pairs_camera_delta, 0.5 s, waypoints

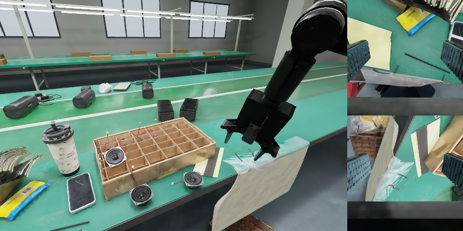R 207 104 510, -1 65 76, -79 -48 40, 84. L -496 159 355, -2 74 67, 76 -42 49, 84. Base. Camera 495, 1 -90 -43

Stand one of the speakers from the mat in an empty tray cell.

R: position x=-156 y=+60 z=+7 rotation rx=+1.1 ry=-28.7 rz=-24.7 | L: position x=+0 y=+0 z=+0 rotation rx=-0.1 ry=+0.0 rz=+0.0 | base forward=+0 left=+0 turn_left=+0.0
